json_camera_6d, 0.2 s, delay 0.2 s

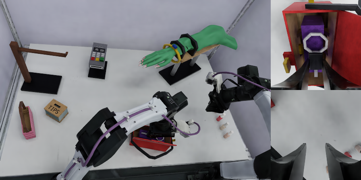R 321 67 859, -62 17 77, 54 -62 57, 35. L 81 188 841, 12 62 77, -13 78 -61, 23. Camera 859, 18 -57 -80
{"right": {"position": [0.321, 0.067, 0.859], "rotation": [-0.572, -0.769, -0.285, 0.540, -0.615, 0.575], "gripper": 0.035}, "left": {"position": [0.081, 0.188, 0.841], "rotation": [0.983, 0.027, -0.181, -0.133, 0.782, -0.609], "gripper": 0.023}}

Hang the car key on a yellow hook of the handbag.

{"right": {"position": [0.321, 0.067, 0.859], "rotation": [-0.572, -0.769, -0.284, 0.539, -0.614, 0.576], "gripper": 0.035}, "left": {"position": [0.041, 0.147, 0.804], "rotation": [0.948, 0.047, -0.315, -0.244, 0.742, -0.625], "gripper": 0.000}}
